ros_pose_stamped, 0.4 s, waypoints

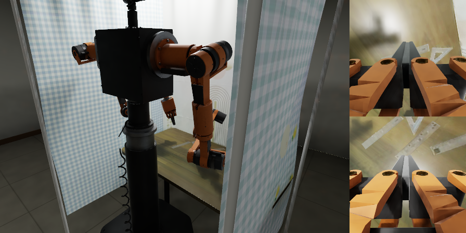R 410 -58 129, 40 46 -79, 58 -80 -17, 0. L 480 191 160, 25 -10 -96, 86 -44 27, 0. Camera -602 -723 726, 72 60 -34, 64 -77 0
right_pose: {position: {x: 0.4105, y: -0.0579, z: 0.1286}, orientation: {x: -0.908, y: -0.266, z: -0.273, w: 0.174}}
right_gripper: {position: 0.0000}
left_pose: {position: {x: 0.4800, y: 0.1914, z: 0.1600}, orientation: {x: 0.845, y: 0.517, z: 0.082, w: 0.112}}
left_gripper: {position: 0.0000}

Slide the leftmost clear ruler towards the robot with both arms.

right_pose: {position: {x: 0.4186, y: 0.0184, z: 0.0893}, orientation: {x: -0.830, y: -0.410, z: -0.318, w: 0.203}}
left_pose: {position: {x: 0.4836, y: 0.1434, z: 0.1224}, orientation: {x: 0.818, y: 0.549, z: 0.101, w: 0.139}}
left_gripper: {position: 0.0001}
